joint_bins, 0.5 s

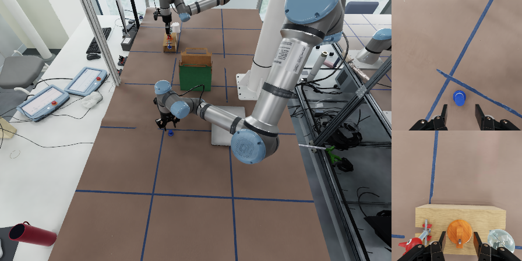R joints 66 -62 74 -79 130 30, 663 -504 103, 0 0 -100, 4 -100 0, 55. L joints -53 -110 -88 -105 -125 14, 558 420 67, 0 0 -100, -89 -46 0, 55. Camera 378 1109 1013, 2 -58 -82, -100 -4 -1

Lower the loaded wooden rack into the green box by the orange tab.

128 128 129 127 128 128 159 128 128 128 128 128 128 159
